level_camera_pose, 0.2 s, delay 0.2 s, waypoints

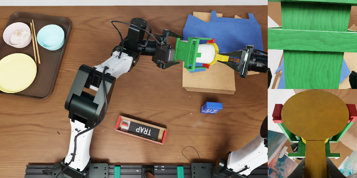R 299 701 361, -85 37 37, -8 60 -79, 20. L 161 749 415, 98 22 3, -11 59 -80, 90. Camera 908, -1 94 33, 100 1 0
R575675340415537537492560421020 L540687354598522503489559420090

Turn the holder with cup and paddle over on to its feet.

R582662335423546543504572431000 L514687346594528521508541409090
